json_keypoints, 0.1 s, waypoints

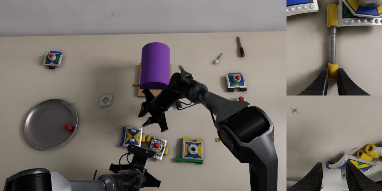R 301 19 49, -21 53 -82, -91 -41 -3, 31. L 122 43 18, 26 -4 -97, -31 -95 -4, 12. Camera 10 -1 872, 43 3 -90, 1 -100 -3
{"right": {"points": [326.9, -44.2, 147.6, 324.8, 29.8, 49.7, 277.9, 8.8, 48.4]}, "left": {"points": [91.5, 47.9, 133.7, 117.0, 27.9, 17.1, 127.2, 58.7, 18.5]}}

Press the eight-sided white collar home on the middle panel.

{"right": {"points": [304.9, -63.3, 165.3, 314.6, 15.7, 66.7, 240.0, -17.5, 66.6]}, "left": {"points": [91.8, 47.3, 134.9, 118.8, 34.7, 18.3, 125.0, 53.6, 19.3]}}
